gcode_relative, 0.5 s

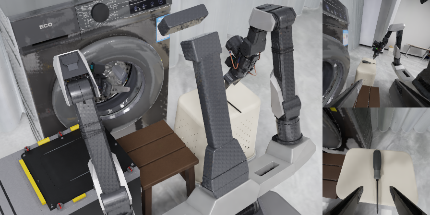R 279 -351 465, 33 3 -94, 7 -100 -1, 46. L 314 122 656, -16 -91 -38, -97 7 24, 58. Camera -581 575 1467, 61 -42 -67, -56 -83 0

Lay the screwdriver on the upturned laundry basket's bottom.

T1 G91 G1 X0.2 Y-0.7 Z-1.5 A0.0 B0.0 C0.0 S46.5
T2 G91 G1 X0.0 Y0.0 Z0.0 A0.0 B0.0 C0.0 S58.0
